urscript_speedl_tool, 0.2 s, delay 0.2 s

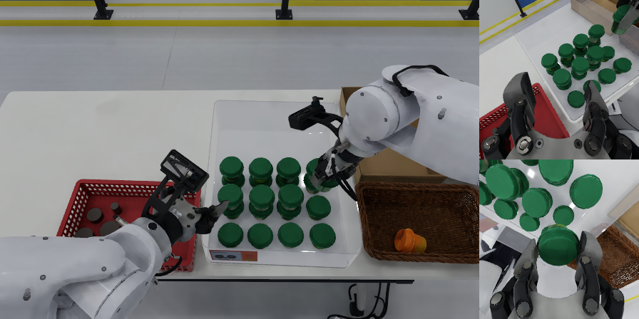R 169 592 375, -18 98 13, 82 7 56, 60. L -65 545 312, 49 40 78, 81 14 -58, 76. Camera 773, -1 82 57, 100 2 0

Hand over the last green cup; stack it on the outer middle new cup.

speedl(in_tool([-0.013, 0.010, 0.040, -0.03, -0.01, -0.01]), a=5) # right
rq_move(150) # right
speedl(in_tool([-0.023, -0.036, -0.018, 0.09, -0.08, -0.10]), a=5) # left
rq_move(92) # left
